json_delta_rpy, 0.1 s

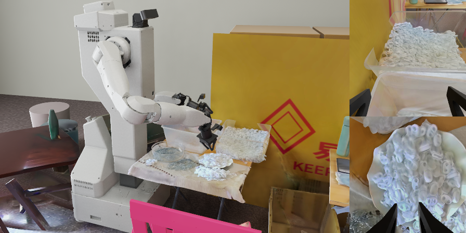R 523 -66 98, 15 31 -94, 85 -52 -3, 25. L 441 247 181, 93 1 -37, 0 -100 -1, 89. Camera 893 -1730 902, -31 89 -34, 94 33 0

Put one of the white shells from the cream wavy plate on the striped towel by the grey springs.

{"right": {"position": {"x": 0.4, "y": 0.1, "z": -5.2}, "rotation": {"roll": -0.3, "pitch": -0.1, "yaw": 0.4}, "grip": 0.28}}
